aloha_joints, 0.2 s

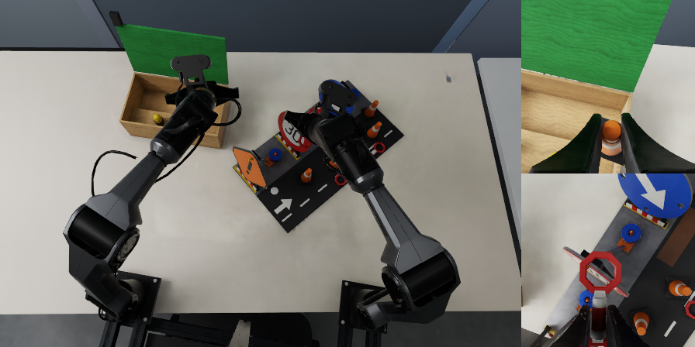R joints 32 98 -91 -11 65 52, 398 -133 226, 49 10 -87, -28 -93 -26, 10. L joints -23 112 -97 31 45 -51, 491 123 229, 72 3 -69, 10 -99 6, 15. Camera 43 -14 970, 30 0 -95, 4 -100 1
[-0.396, 1.952, -1.691, 0.539, 0.781, -0.897, 0.15, 0.565, 1.718, -1.580, -0.191, 1.141, 0.905, 0.10]

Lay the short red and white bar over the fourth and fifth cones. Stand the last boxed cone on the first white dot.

[-0.464, 1.923, -1.714, 0.533, 0.827, -0.935, 0.00, 0.496, 1.758, -1.659, -0.169, 1.153, 0.749, 0.00]
